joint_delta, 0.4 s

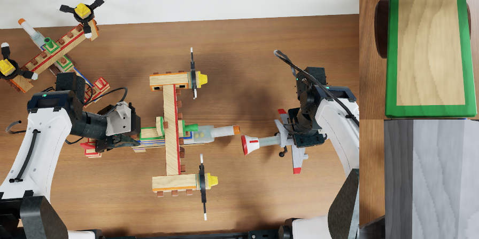R joints -7 92 62 -60 11 81, 268 -311 107, -1 -19 -98, -100 -5 2, 34. L joints 1 90 67 -68 45 91, 266 136 183, 0 -72 -70, -100 -1 1, 32. Camera 30 27 893, 36 -1 -93, -5 -100 -1

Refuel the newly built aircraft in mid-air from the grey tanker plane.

R479528438598543498466 L500500500500500500468
